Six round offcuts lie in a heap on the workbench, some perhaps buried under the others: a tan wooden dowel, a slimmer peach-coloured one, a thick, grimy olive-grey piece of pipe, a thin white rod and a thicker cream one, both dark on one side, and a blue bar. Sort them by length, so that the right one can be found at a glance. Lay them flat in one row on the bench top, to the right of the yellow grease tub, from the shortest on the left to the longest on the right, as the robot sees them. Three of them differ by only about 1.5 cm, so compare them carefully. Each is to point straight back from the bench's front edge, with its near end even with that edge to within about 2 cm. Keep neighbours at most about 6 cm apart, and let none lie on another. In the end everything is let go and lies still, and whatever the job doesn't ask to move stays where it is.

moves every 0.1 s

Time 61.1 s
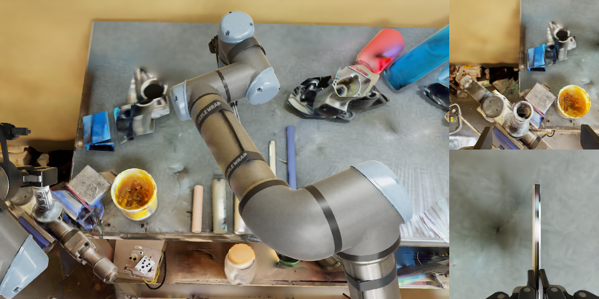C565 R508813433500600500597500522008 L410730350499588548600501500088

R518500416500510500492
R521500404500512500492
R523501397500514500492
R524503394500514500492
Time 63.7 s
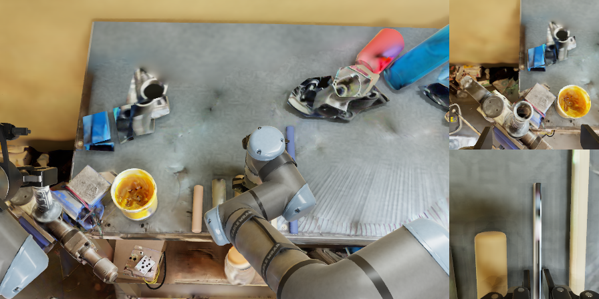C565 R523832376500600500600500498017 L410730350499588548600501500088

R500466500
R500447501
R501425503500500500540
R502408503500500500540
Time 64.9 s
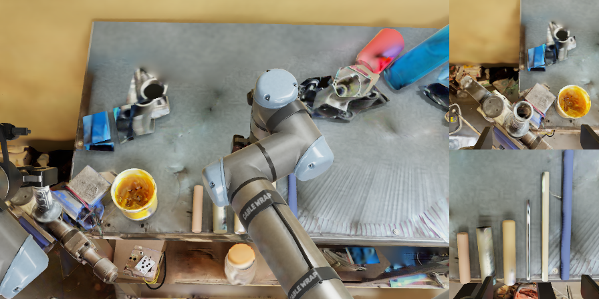C565 R524783378500600499600500498087 L410730350499588548600501500088

R503485502
R502491502
R502494501
R502496501
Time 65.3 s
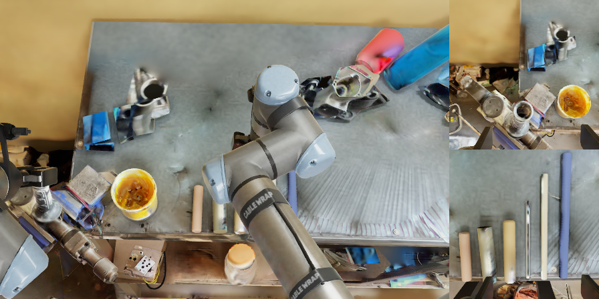C565 R524781379500600500600500498087 L410730350499588548600501500088

R502497501
R502497501
R501498501
hold
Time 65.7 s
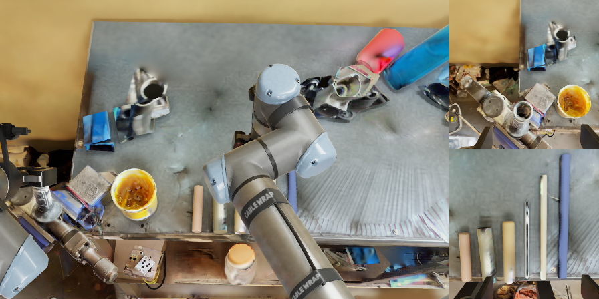C565 R524780379500600500600500498087 L410730350499588548600501500088

hold
hold
hold
hold
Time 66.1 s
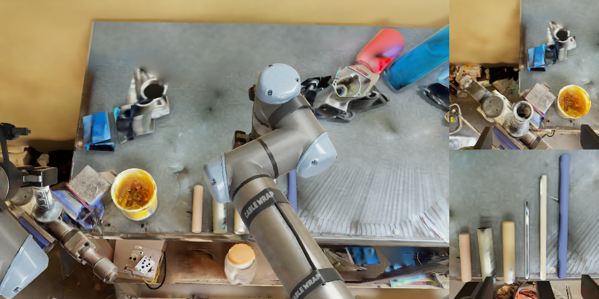C565 R524780379500600500600500498087 L410730350499588548600501500088

hold
hold
hold
hold
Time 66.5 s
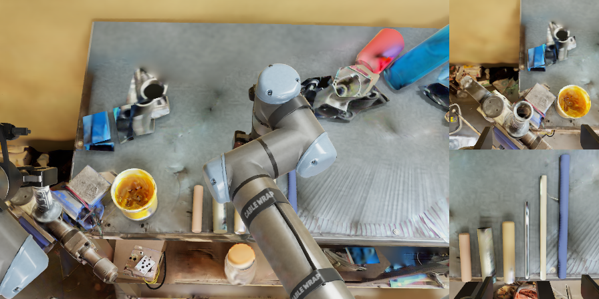C565 R524780379500600500600500498087 L410730350499588548600501500088

hold
hold
hold
hold
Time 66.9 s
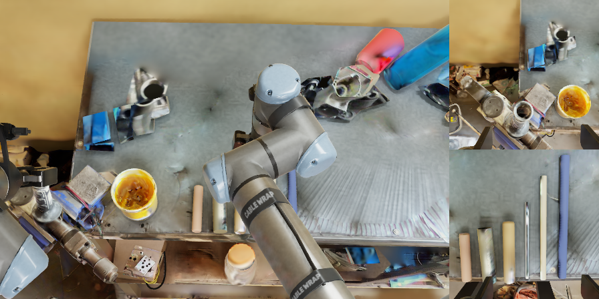C565 R524780379500600500600500498087 L410730350499588548600501500088

hold
hold
hold
hold
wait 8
done
